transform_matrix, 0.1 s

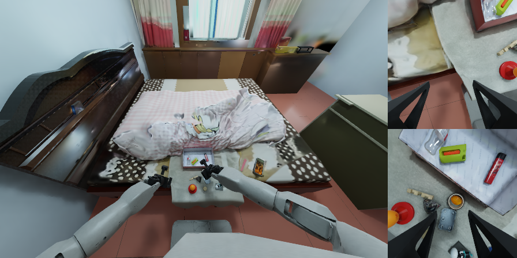R 487 -36 75, 32 26 -91, 62 -78 -1, 62. L 417 285 106, 36 -10 -93, -26 -97 0, 89. Base. Camera 160 58 991, 66 0 -75, 0 -100 -1
right matrix: 0.715 0.623 0.318 0.487 0.566 -0.783 0.260 -0.036 0.410 -0.006 -0.912 0.075; gripper: 0.062
left matrix: 0.897 -0.260 0.358 0.417 -0.242 -0.966 -0.097 0.285 0.371 0.000 -0.929 0.106; gripper: 0.089
base: 0.000 0.000 0.000

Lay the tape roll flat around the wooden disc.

right matrix: 0.723 0.610 0.325 0.496 0.556 -0.792 0.251 -0.041 0.411 -0.001 -0.912 0.076; gripper: 0.063
left matrix: 0.896 -0.261 0.358 0.417 -0.243 -0.965 -0.096 0.285 0.371 -0.001 -0.929 0.106; gripper: 0.090
